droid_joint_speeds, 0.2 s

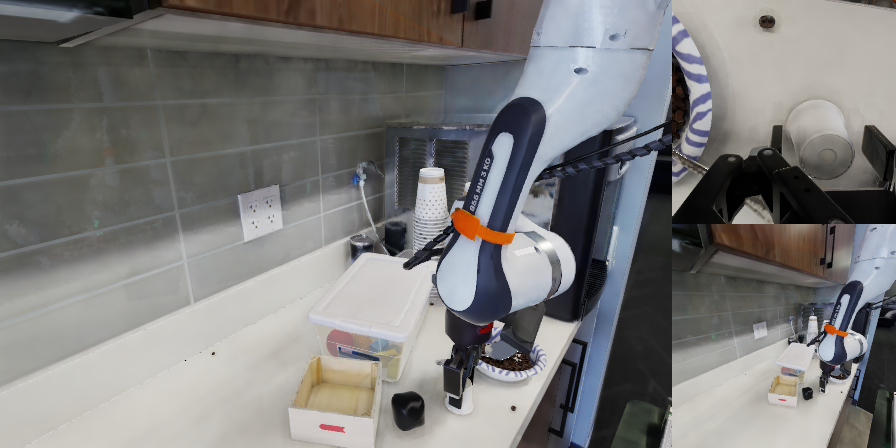R joints 0 8 -7 -165 13 173 -31, 340 -53 34, -1 1 -100, -18 98 1, 59. Camera 100 469 526, 68 -66 -32, -71 -71 -4

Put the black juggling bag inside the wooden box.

[0.01, -0.01, -0.01, 0.00, -0.01, -0.01, 0.01, 0.33]
